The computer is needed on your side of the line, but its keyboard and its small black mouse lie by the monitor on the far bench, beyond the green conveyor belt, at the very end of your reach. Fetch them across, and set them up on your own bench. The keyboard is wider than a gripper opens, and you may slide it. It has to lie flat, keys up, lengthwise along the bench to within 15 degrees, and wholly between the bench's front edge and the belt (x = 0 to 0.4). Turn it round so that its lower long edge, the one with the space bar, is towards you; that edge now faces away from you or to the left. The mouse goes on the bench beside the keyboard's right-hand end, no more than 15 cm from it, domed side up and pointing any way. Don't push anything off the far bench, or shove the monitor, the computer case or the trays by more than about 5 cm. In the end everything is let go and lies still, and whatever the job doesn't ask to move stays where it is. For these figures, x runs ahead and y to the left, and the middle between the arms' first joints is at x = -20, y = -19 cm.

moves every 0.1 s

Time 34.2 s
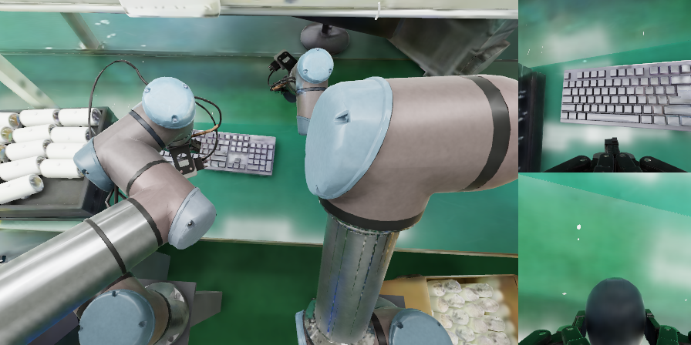C566 R527679408491584554401500483060 L445652334469592524594534493000

R513495378501513500490
R512495379500513500490
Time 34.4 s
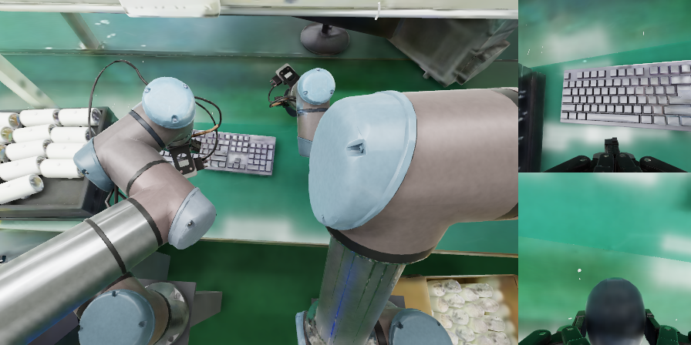C566 R529679390494584554400500490060 L445652334469592524594534493000

R512496381500513500490
R511498389500513500490
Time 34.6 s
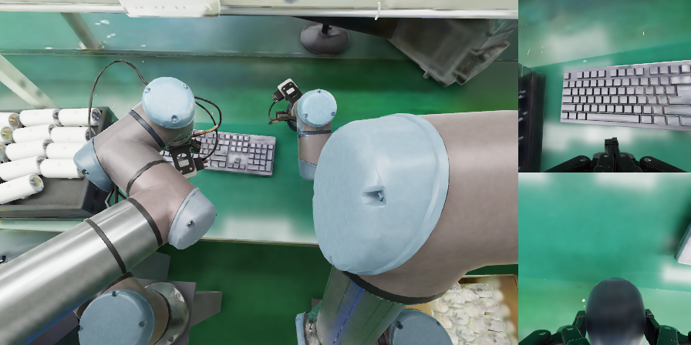C566 R530678375497584554400500495060 L445652334469592524594534493000

R511500397501512500490
R509510415501509500490
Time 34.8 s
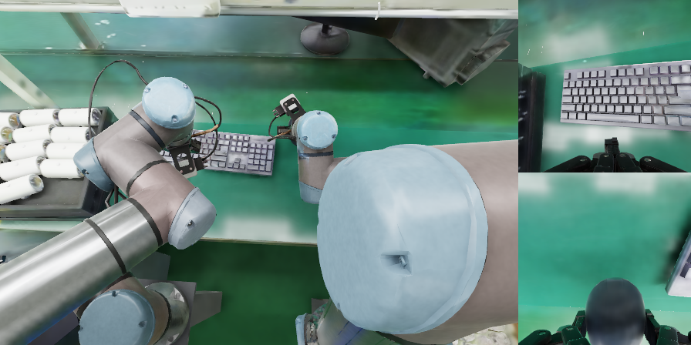C566 R532678363500584555400500501060 L445652334469592524594534493000

R508518430501507500490
R506526450501504500490
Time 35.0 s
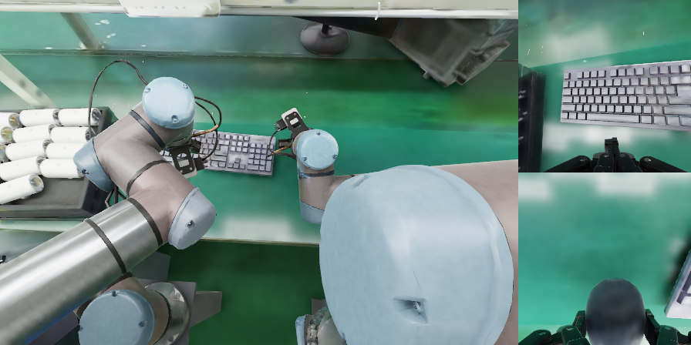C566 R532680355502584555400500503060 L445652334469592524594534493000

R504530465
R503529478
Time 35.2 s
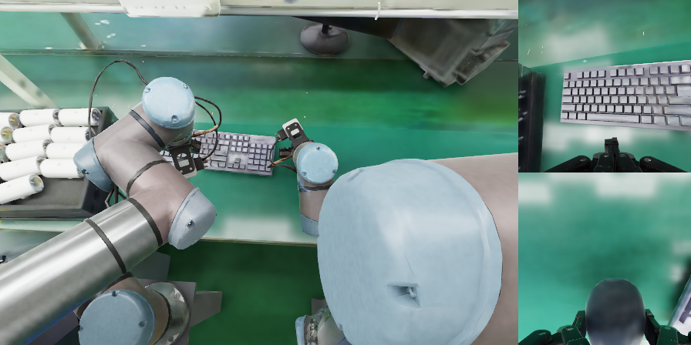C566 R533683350502583555400500505060 L445652334469592524594534493000

R502526487
R501521493
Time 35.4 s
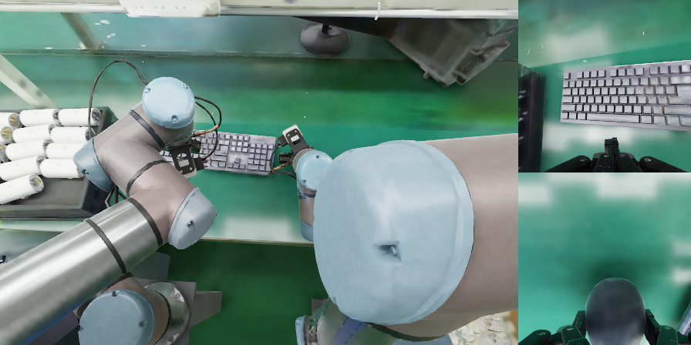C566 R533687347503583555400500505060 L445652334469592524594534493000

R501517497
R501512499
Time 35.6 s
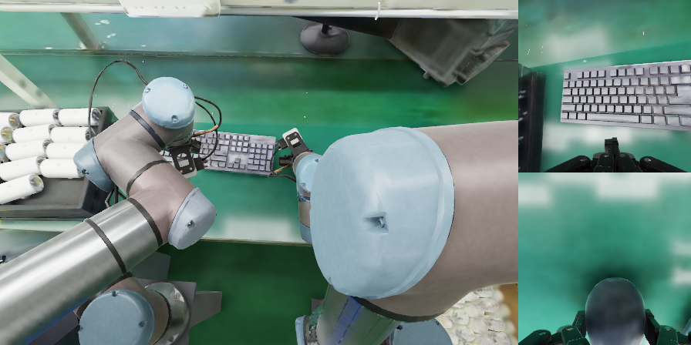C566 R533689346503583555400500505060 L445652334469592524594534493000

R501507500
R501504500
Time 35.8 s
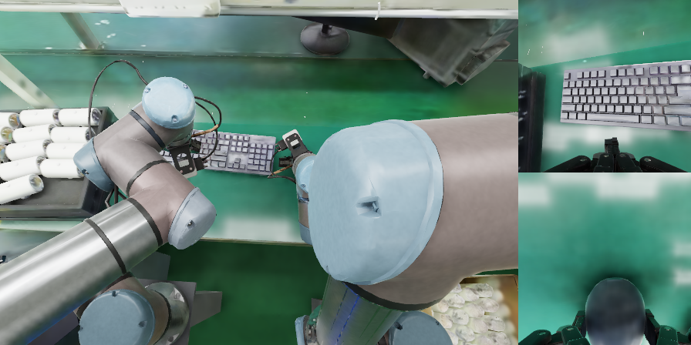C566 R533691346503583555400500505060 L445652334469592524594534493000

hold
hold
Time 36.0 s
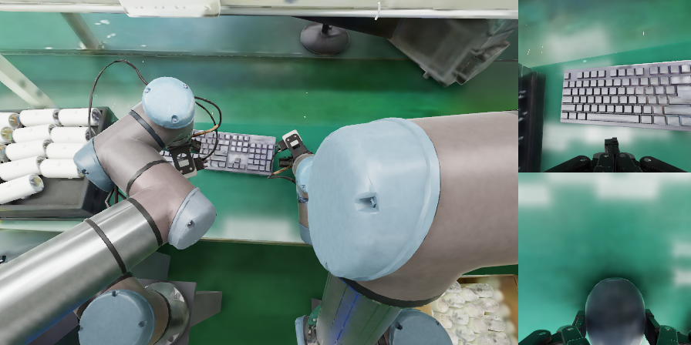C566 R533691346503583555400500505060 L445652334469592524594534493000

R500500500500500500528
R500499501500500500528
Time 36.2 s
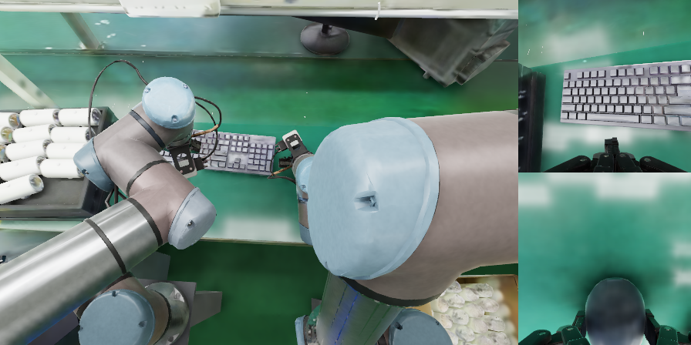C566 R533691346503583555400500505060 L445652334469592524594534493000

R500499501500500500528
R500499501500500500528
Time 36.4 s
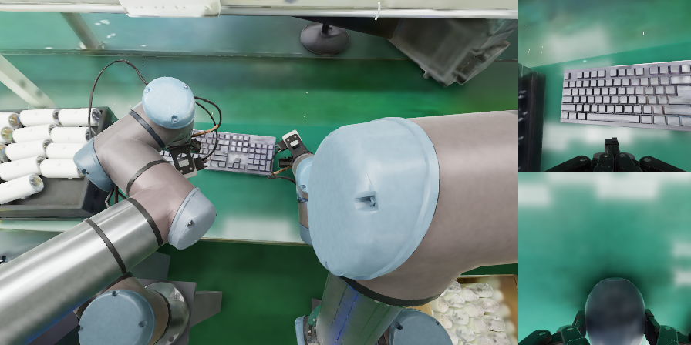C566 R533691346503583555400500505061 L445652334469592524594534493000

R500495499500500500527
R500491499500500500512
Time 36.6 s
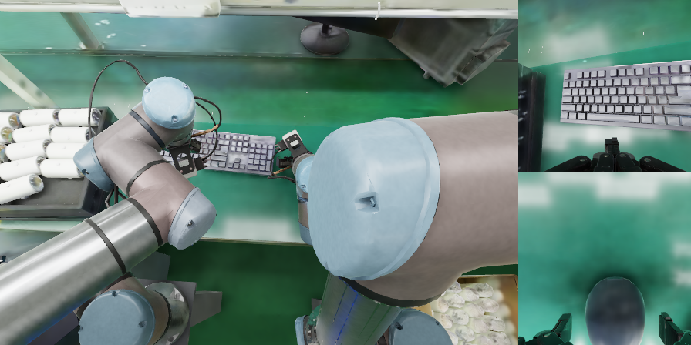C566 R533691346503583555400500505088 L445652334469592524594534493000

R500479495
R500469492
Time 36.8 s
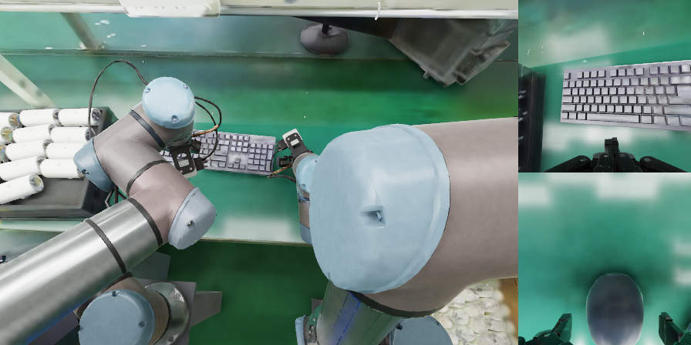C566 R533689346503583555400500505088 L445652334469592524594534493000

R499457487
R499449484
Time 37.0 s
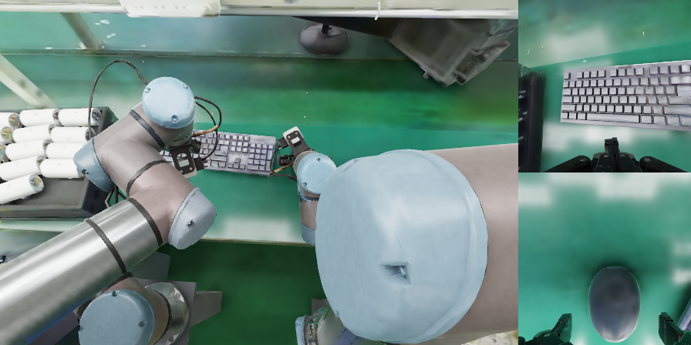C566 R533684345503583555400500505088 L445652334469592524594534493000

R499449484
R499451484
